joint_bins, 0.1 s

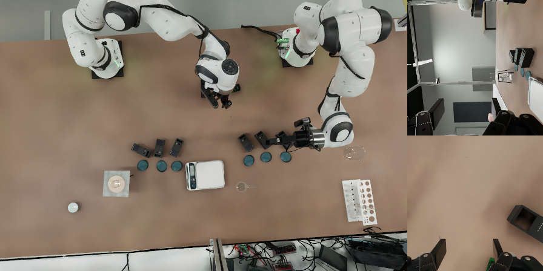R joints 104 38 -40 -103 18 132 119, 257 71 101, 15 -7 -99, -86 -50 -9, 70. L joints -29 19 30 -130 -95 83 -124, 498 259 288, 2 -100 0, 1 0 -100, 68. Camera 584 -39 1525, -11 1 -99, 7 100 0

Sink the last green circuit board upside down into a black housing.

128 130 129 133 132 126 133 203 128 128 128 128 128 128 128 200
